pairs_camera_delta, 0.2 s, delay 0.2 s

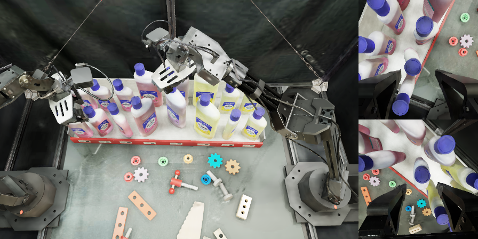R -14 -101 725, -16 25 95, 75 -59 28, 53. L -288 -28 746, 33 29 90, 40 82 -41, 53. Camera 875, -2 -44 -90

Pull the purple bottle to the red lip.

R: position x=+1 y=+22 z=+42 rotation rx=-4.0 ry=+3.6 rz=-1.2 grip=+1 | L: rotation rx=+0.1 ry=+0.0 rz=+0.0 grip=+1
